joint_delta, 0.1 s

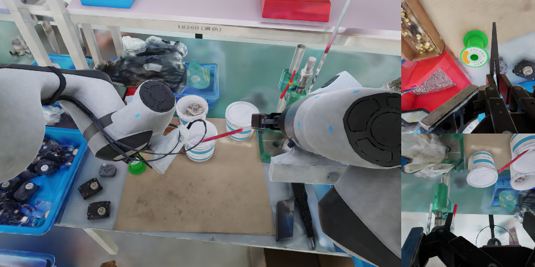R joints 41 -46 -21 -157 -56 144 60, 443 -182 385, 68 -1 -73, 1 100 0, 88. L joints -2 -5 -19 -142 38 138 -114, 482 200 194, 26 35 -90, -89 44 -9, 13. Camera 53 -11 811, 63 2 -77, 3 -100 0

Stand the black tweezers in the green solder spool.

L501518467526678430388487
